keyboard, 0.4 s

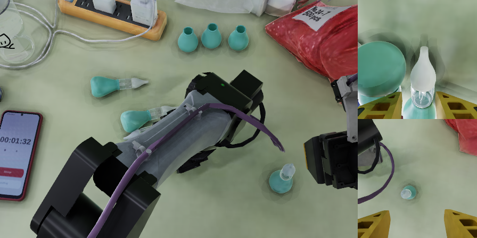R 212 582 208, -13 86 49, 98 3 21, 48. L -27 778 281, -45 88 18, 31 34 -89, 28. Camera 801, 0 92 39, 100 0 0

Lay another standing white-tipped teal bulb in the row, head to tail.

R> a50 f14 s12 i5 q6 j4 x1 L> d9 r22 s6 i2 e4 l4 x1
